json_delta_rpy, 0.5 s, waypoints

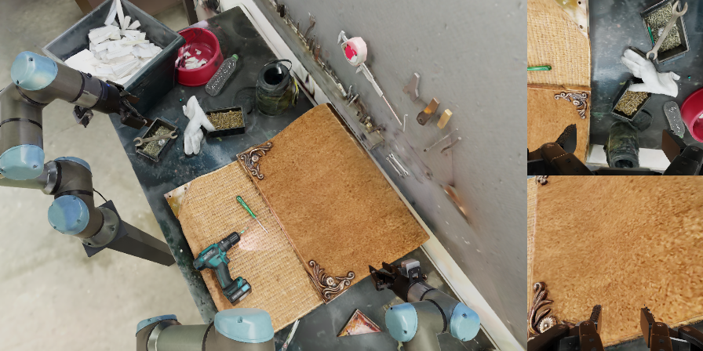R 744 -380 162, 3 53 -84, 94 -29 -15, 44. L 376 360 422, 48 -2 -88, -1 100 -3, 88. Camera 392 -245 1210, 19 30 -93, 84 -55 0

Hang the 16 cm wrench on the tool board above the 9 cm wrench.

{"right": {"position": {"x": -30.9, "y": -212.3, "z": -45.2}, "rotation": {"roll": -32.4, "pitch": 1.5, "yaw": -0.4}, "grip": 0.50}}
